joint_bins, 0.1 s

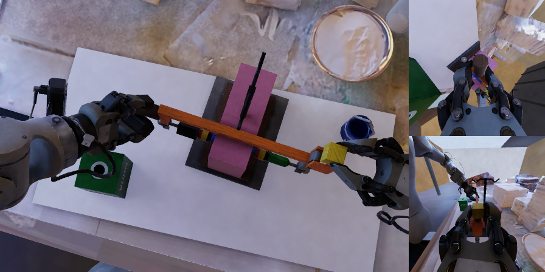R joints -1 -39 -36 -81 -50 -38 -74, 380 -110 232, -2 97 23, 100 2 1, 26. L joints 62 -12 -31 -132 -90 5 24, 364 183 131, 65 -44 -62, 70 3 71, 23. Camera 222 25 864, 18 7 -98, 36 -93 0

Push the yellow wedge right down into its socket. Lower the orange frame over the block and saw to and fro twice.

127 127 128 130 128 129 126 0 128 127 128 128 128 128 128 0
